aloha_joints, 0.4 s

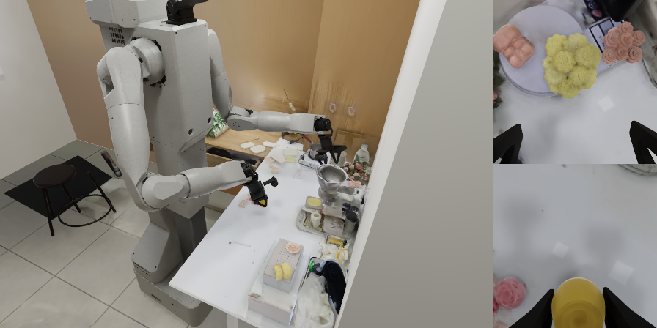R joints -34 -26 88 95 -77 -37 -44, 391 103 80, 32 28 -91, 65 -76 -1, 40. L joints 6 17 16 -82 -42 47 66, 580 456 159, 39 -14 -91, -35 -94 -1, 88. Torso joints -100. Base. Camera 890 -838 1026, -44 70 -56, 85 53 0
[0.112, 0.303, 0.278, -1.431, -0.733, 0.824, 1.146, 0.98, -0.595, -0.447, 1.528, 1.653, -1.350, -0.638, -0.761, 0.44, -0.100, 0.000, 0.000, 0.000]

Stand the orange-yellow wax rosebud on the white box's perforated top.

[0.113, 0.303, 0.275, -1.431, -0.733, 0.822, 1.149, 1.00, -0.595, -0.450, 1.529, 1.653, -1.352, -0.638, -0.763, 0.00, -0.100, 0.000, 0.000, 0.000]
